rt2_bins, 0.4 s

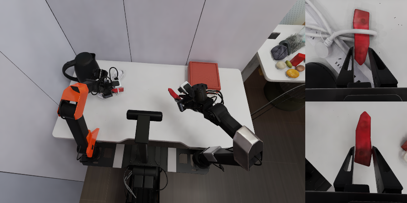R 243 -140 222, 58 50 -64, 66 -75 1, 29. L 372 255 37, 42 -23 -88, -88 -34 -34, 25. Camera -181 -24 961, 47 2 -88, 7 -100 2

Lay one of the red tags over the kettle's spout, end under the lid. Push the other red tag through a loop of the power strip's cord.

0 128 128 128 128 128 128 255 128 128 128 128 127 127 120
